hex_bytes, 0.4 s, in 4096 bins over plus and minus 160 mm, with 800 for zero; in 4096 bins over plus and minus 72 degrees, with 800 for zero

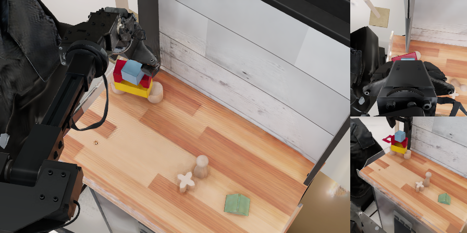R -67 724 441, 13 95 27, 89 1 -45, 56. Camera 869, 0 90 43, 100 0 0

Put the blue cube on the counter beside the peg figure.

8237D580F7FD814807000
